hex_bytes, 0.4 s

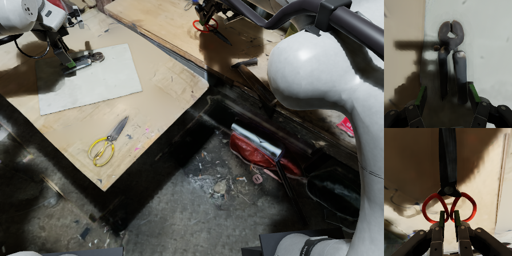R 85 587 721, -19 97 17, -79 -5 -61, 15. L -391 652 578, 10 99 7, 47 2 -88, 67. Camera 695, 6 90 43, 100 -6 0

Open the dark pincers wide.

800800800800800800FFF78E8017F57FA76B7FD38D
